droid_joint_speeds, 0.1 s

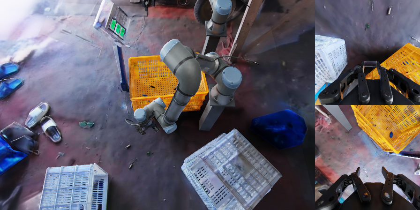R joints -79 -99 -108 -63 93 -133, 530 -331 717, -1 5 -100, 60 80 4, 72. L joints -53 -139 -114 -34 93 -11, 432 483 365, -27 -13 -95, 71 -70 -11, 41. Camera 381 1008 1749, 3 -45 -89, -100 -7 0

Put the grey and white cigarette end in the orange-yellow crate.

[0.00, 0.00, 0.00, 0.00, 0.00, 0.00, 0.19, -0.29, 0.44, -0.27, 0.04, -0.15, -0.61, 0.65]
